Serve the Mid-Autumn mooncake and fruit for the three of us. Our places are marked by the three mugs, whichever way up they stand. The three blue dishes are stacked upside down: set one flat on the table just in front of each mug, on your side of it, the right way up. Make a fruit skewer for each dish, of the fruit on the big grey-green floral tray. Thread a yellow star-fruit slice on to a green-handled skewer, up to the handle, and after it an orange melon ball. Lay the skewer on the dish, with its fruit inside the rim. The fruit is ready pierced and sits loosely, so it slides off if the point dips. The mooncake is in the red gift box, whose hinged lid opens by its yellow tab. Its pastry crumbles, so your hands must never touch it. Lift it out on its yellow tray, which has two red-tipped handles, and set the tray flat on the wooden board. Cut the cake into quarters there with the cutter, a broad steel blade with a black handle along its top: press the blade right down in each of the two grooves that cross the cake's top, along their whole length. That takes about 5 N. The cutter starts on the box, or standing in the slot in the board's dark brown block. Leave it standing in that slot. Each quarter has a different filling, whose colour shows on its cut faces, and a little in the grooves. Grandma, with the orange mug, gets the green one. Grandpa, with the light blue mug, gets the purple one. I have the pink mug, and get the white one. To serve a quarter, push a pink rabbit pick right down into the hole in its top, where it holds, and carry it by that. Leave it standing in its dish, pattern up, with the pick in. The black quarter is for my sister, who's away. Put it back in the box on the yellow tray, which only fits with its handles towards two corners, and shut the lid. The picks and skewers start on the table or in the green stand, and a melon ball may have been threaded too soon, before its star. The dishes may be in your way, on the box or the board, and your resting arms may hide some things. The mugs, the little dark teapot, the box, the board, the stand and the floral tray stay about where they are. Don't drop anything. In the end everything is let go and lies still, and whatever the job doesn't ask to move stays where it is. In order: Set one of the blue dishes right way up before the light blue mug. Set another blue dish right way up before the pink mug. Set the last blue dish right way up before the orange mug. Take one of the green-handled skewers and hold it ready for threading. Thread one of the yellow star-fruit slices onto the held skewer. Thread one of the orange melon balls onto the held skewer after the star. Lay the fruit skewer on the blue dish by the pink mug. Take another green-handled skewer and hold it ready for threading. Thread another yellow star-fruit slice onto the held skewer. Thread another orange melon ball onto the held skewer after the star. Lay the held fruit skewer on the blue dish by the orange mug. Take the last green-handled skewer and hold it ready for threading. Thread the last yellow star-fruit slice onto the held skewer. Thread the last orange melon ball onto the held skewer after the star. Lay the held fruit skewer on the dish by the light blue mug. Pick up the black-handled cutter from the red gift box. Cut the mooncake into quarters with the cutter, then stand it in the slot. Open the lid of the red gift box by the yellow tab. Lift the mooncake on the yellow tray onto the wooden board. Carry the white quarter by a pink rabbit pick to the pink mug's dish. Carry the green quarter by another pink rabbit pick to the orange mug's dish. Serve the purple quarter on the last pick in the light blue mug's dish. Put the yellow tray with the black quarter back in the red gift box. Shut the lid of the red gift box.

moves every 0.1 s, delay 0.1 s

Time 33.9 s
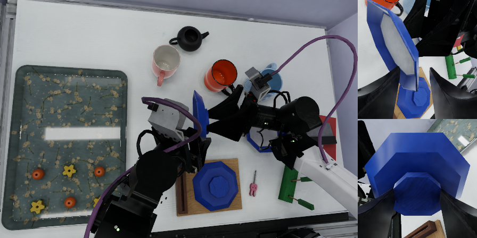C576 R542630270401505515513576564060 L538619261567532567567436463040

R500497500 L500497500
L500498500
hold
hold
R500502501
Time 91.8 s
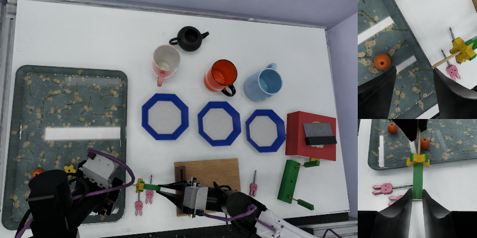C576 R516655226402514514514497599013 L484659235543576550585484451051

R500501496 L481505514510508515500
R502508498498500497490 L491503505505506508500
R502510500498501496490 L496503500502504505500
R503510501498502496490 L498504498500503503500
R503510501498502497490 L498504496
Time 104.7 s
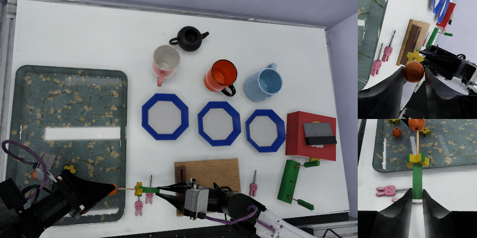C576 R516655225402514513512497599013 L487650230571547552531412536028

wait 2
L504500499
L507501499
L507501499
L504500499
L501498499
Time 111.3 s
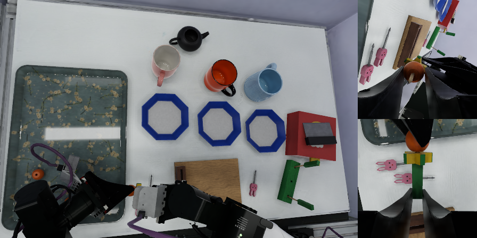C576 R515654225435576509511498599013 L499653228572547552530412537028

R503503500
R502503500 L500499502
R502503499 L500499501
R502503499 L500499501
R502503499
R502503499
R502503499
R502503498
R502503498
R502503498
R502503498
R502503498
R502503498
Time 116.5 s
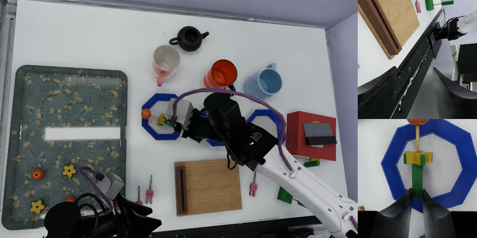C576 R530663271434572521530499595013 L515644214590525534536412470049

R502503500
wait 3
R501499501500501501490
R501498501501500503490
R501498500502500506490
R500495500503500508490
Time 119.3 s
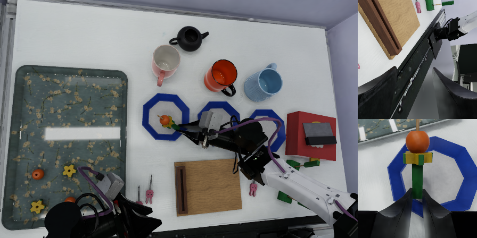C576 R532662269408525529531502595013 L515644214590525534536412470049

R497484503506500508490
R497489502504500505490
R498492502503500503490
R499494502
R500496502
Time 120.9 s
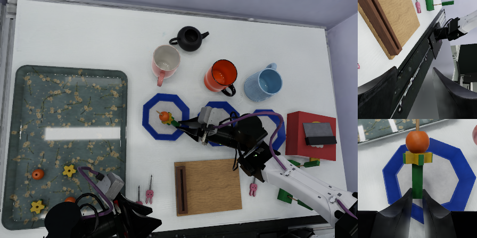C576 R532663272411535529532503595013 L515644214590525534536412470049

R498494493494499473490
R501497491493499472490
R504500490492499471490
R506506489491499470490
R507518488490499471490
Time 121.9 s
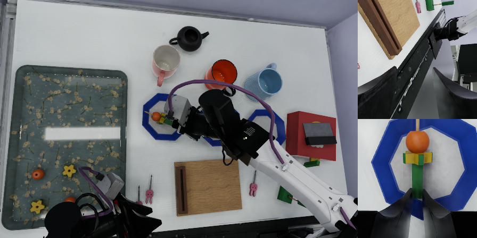C576 R531669272440577520534502594013 L515644214590525534536412470049

R500503493501497495490
R500502494501497496490
R499501494500497496490
R499501493500497496490
R499501493500497496490
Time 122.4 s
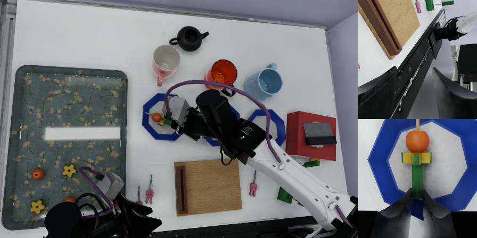C576 R532669272440578520533501594013 L515644214590525534536412470049

R499501493500497496490
R499500494500498497490
R499501495
R500501496
R501501498
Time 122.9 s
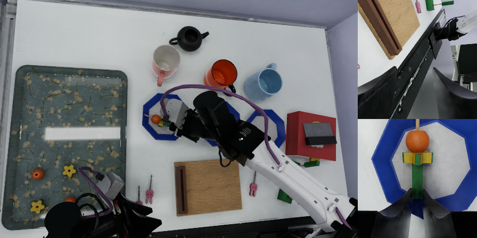C576 R531669271442579520531500595013 L515644214590525534536412470049

R501501498
R501501499
hold
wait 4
R501501499499500500514 L507500501502501500486
R501501499499500500514 L513500502504502501486
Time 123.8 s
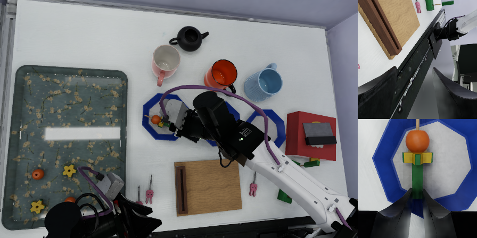C576 R531669271442579519531500595013 L516644214591525534536412469045

R506493497499500500513 L521500505506503502489
R510484497 L523500512507501503500
R520470497501502501500 L526500518509499503500
R529456496502504502500 L529502522510497503500
R543437503503512503500 L541503526513498504500
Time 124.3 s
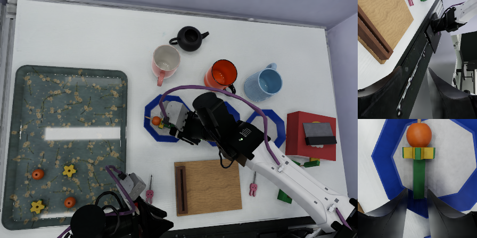C576 R534669267445582516532502595026 L526644212594525523532414460035

R553424514505521504500 L553502530517499504500
R560419523506528504500 L565499535521501503500
R563422524505533504500 L572491543526500502500
R564427522503534503500 L579482549531500499500
R563426523503535503500 L583478549534502498500
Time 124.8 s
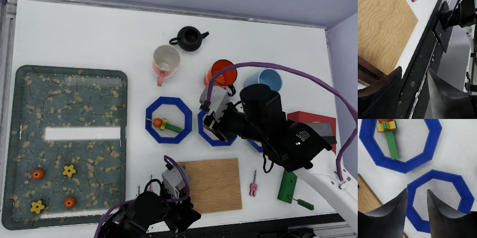C576 R554646274451581533556500583026 L550652215594532512534422448035

R563422523504536503500 L585481547534503498500
R565420521505536503500 L584487544533504500500
R562425517504534503500 L583491540532505501500
R560430514504532503500 L583493538531506502500
R550443509503527502500 L580496536529506503500
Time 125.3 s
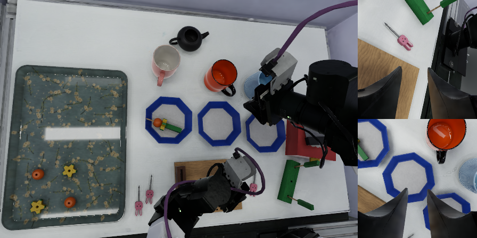C576 R575621284466578552583500555026 L584649226596529508523443421035

R541458505502522501500 L575501533527506505500
R527479502500515500500 L569505530525506506500
R517494501498510500500 L564507528523505507500
R511501503499507500500 L558507526521505508500
R508499505501506500500 L554508524520504508500
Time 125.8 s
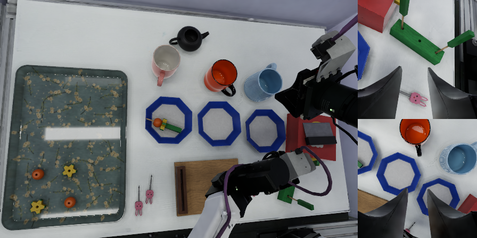C576 R583612284474579556591500542026 L614649235595530502513466407035

R508494506503505501500 L544508521517503508500
R507493507504505501500 L534510518515502507500
R506493506503504501500 L517510514511500507500
R504493506503503501500 L506508512508498505500
R501494504503501501500 L500505511505497504500
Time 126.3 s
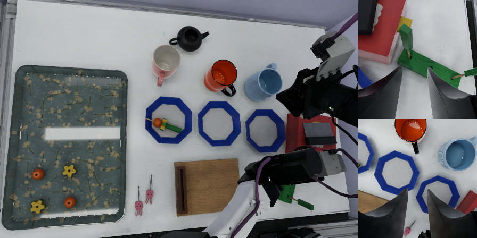C576 R585612285477579557593500538026 L627651238594535499507479402035

R499493504503500501500 L501500511505496502500
R499494503 L502498512505496501500
R499495501 L502497512505496500500
R500497501 L502497510504497500500
R500498500 L501499507503498500500
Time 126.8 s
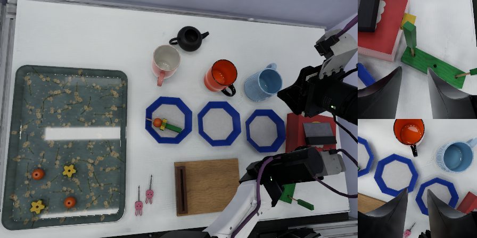C576 R585611286476577559593500538026 L627651240593536502509482402035

L500501505
L500501502
hold
hold
hold
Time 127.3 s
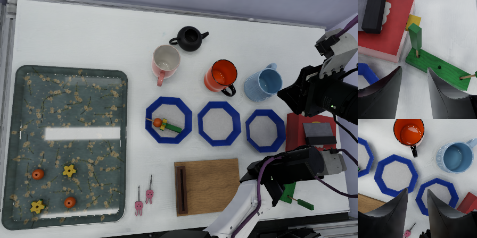C576 R585611286476577559593500537026 L627651241593537504510484402035

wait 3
L501501500500500494500
L502503499500500488500
L503506498500499482500
L504504496500499478500
L508494497501499473500
L509489498502500471500
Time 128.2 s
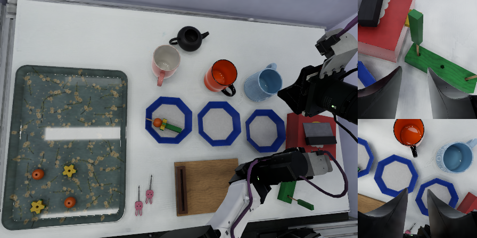C576 R585611286476577559593500537026 L627657241597524506510484402035

L511489498502500474500
L512490497501500479500
L514488496500501485500
L515486498500501489500
L518483498500501492500
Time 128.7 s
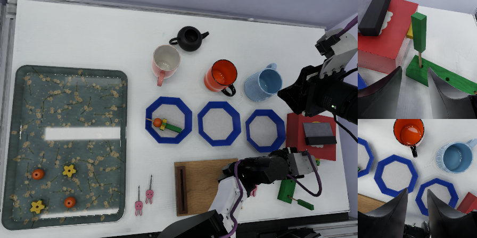C576 R585611286476577559593500538026 L631659242600505508508484402035

L518483496500501493500
L517488495499500495500
L516495495498500498500
L511499495
L506501496
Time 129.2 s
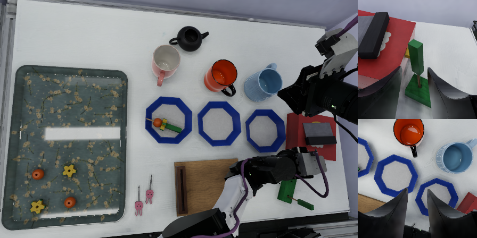C576 R585611286476577559593500538026 L638655242600499506506487401035

L502502497497499501500
L501501498
L501500498
L501500497
L501499497
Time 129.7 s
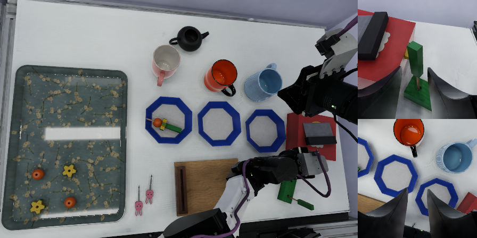C576 R585611286476577559593500538026 L638655242600500507507485401035

L501499498
hold
hold
hold
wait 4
L499499501500500499466
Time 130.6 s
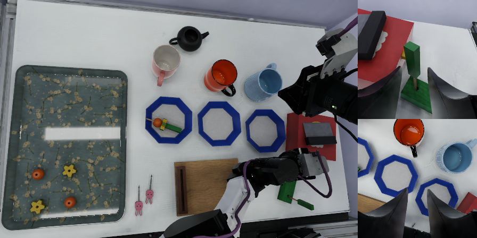C576 R585611286476577559593500538026 L638655241600500507507484402035

L499499501500500499466
L499499501500500499478
L499499501500500499486
L500499501500500499486
L500499500500500499486
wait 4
L500492501
L500485502
L501477504
L502469504
L503459505
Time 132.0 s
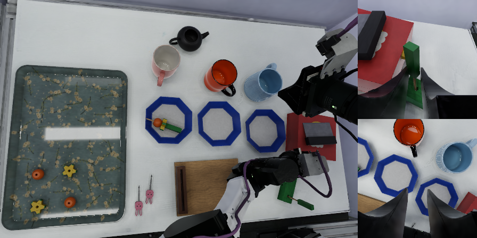C576 R585611286476577559593500538026 L638655241600501507507483402016

L503449506
L502450505
L500451504503501496490
L499452504503501495490
L499451504504501494490
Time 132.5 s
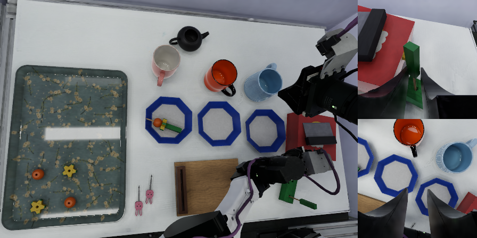C576 R585611286476577559593500538026 L639655242600505507508481402016

L499450503504501494490
L499450503504501494490
L499451503504501493490
L500455501504501493490
L501468499504501494490
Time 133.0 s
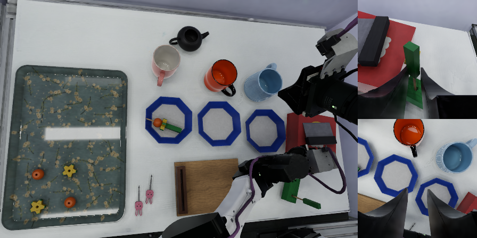C576 R585611286476577559593500538026 L639646243600502507507482402016

L501487498502500497490
L501506498
L501516498
L501516499
L501516499
L500516501
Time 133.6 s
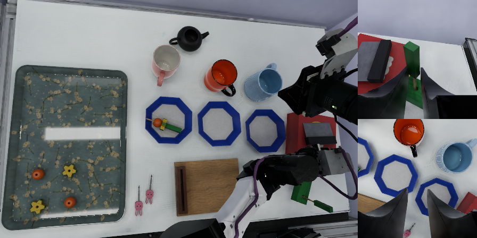C576 R585611286476577559593500538026 L639639243600498506506485401016

L500516501
L500516501
L500516501499500503490
L500514501
L500512501
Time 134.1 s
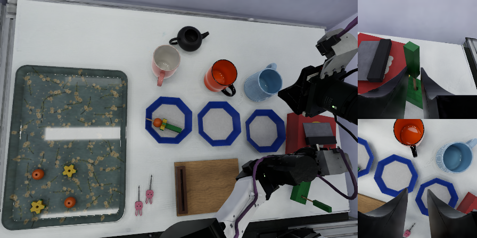C576 R585611286476577559593500538026 L639640243600498506506484401016

L501509500
L501504500
hold
hold
L500498500
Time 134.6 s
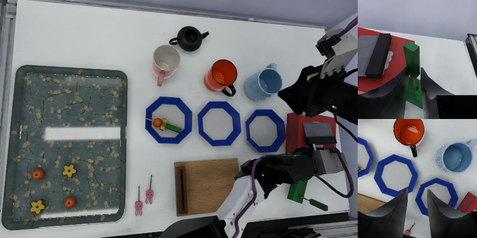C576 R585611286476577559593500538026 L639643243600500506506484401016

L500498500
L500504499
L500511498
L499517497
L498524497
L498528496
L499526495
L500519495
L500511495501500497490
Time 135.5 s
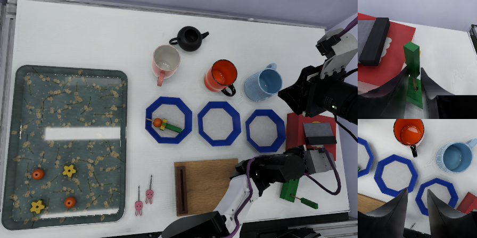C576 R585611286476577559593500538026 L638653243600503506507483402016

L501505495501500496490
L501504495501500496490
L501502495501500497490
L501503494
L501502495
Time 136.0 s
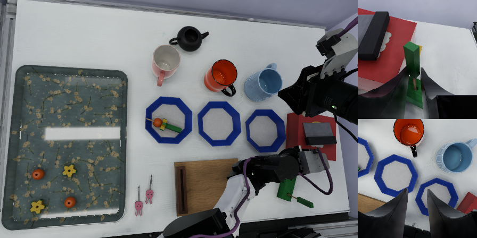C576 R585611286476577559593500538026 L638655243600501507507483402016

L501501495
L501501495
L501501496
L501501496
L501501497
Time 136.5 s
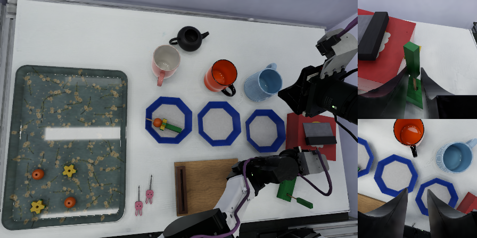C576 R585611286476577559593500538026 L638655242600500507507484401016

L500502498
L500503499
L499503500
L499503500
L500503500
